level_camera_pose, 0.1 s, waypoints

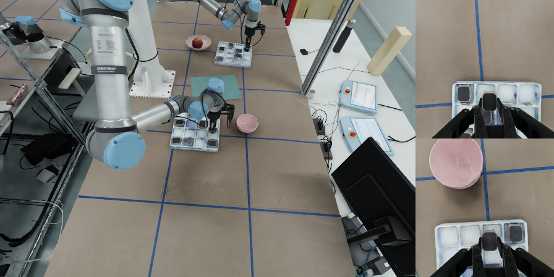R 42 939 724, 0 100 0, -13 0 -99, 38. L 307 939 1484, 0 100 0, -14 0 -99, 39. Camera 995, 1 82 57, 100 -2 0
R511735431500600500487500401038 L577735621500600500486500401039

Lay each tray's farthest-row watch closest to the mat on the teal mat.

R512730451500600500447500415000 L563730602500600500530500405000
